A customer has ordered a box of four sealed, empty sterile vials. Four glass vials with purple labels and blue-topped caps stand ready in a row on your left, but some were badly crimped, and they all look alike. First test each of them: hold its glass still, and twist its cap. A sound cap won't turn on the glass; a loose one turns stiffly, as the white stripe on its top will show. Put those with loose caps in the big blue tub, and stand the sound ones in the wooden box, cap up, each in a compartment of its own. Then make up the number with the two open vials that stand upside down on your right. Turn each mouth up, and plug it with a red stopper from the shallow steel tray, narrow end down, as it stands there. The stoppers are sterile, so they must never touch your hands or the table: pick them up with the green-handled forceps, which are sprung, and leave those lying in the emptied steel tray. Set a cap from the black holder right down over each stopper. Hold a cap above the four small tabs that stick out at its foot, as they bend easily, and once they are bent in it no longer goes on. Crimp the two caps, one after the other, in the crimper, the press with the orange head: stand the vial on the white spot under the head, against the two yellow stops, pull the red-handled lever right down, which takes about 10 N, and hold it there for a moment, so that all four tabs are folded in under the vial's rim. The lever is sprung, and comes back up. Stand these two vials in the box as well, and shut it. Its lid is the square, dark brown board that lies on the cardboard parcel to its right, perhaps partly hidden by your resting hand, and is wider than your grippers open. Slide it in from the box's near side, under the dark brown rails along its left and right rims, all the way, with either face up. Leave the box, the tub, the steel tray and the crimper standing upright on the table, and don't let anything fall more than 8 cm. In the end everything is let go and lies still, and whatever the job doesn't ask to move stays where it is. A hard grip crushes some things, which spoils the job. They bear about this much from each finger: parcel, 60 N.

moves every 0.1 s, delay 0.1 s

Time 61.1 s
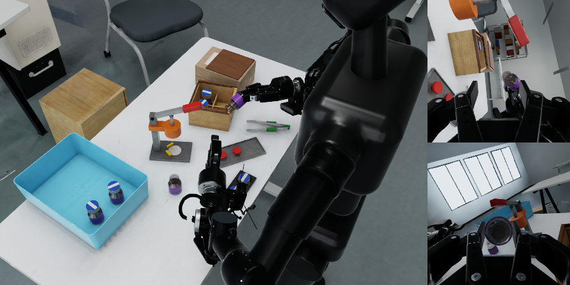C549 R522719488408491462462542582042e622681530 L504728453501501600492600499061e523699336

R479498459496500505500e490536480 L522488516510495474500e529523509
R483501472497501501500 L519491513508497480500e529520508
R491500487 L509494507505498489500
R497497496 L504499503501499497500
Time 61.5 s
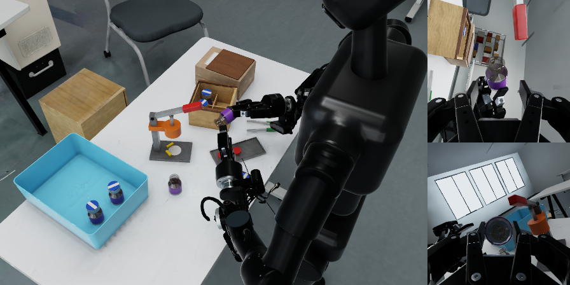C549 R515720473409484463460544580042e617694524 L512723459494488599525596513061e532707339

R499498501
R499498501
R499498501
R499498501
R499498501
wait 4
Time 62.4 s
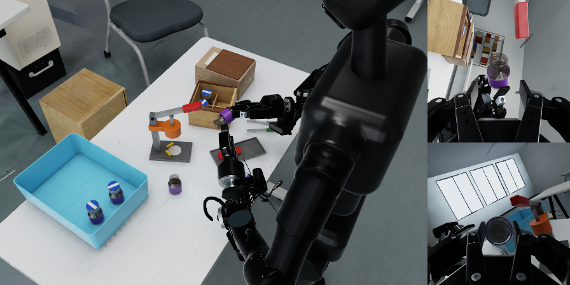C549 R514719473409484463459544580042e616694523 L513723459493488599527595514061e533708341

L499499512500500499500
L498499524501500498500
L498495531
L499495532
L500496521501500499460e504509519
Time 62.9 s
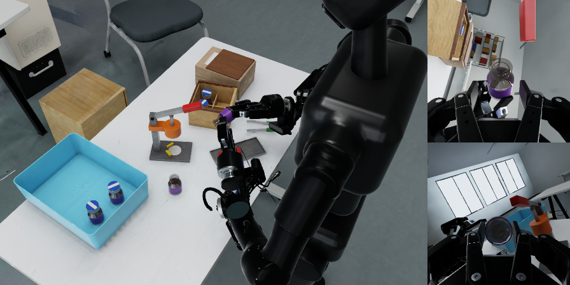C549 R514719473409484463459544580042e616694523 L512722468492488599528595514061e533711347

L500498510501500499460e507506510
L500500503500500500460
L501501501499501500460
L501501500499501500460
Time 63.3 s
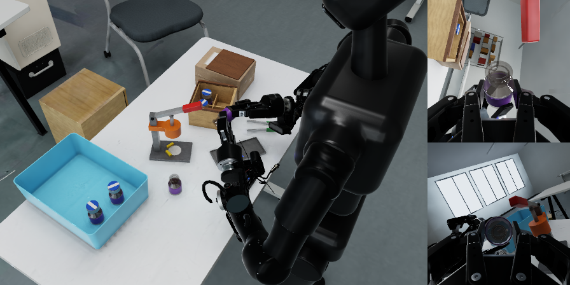C549 R514719473408484463460544580042e616694523 L511721472492487599529595515042e534713351

R501500498 L501501500500500500460
hold
hold
hold
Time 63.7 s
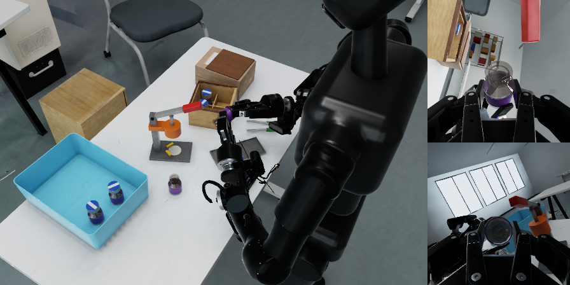C549 R514719473408484463460544580042e616694523 L511721472492487599529595515042e534713351

hold
R500500499500499501520
R500500499500499501520
R499501501500500500513
R499502503
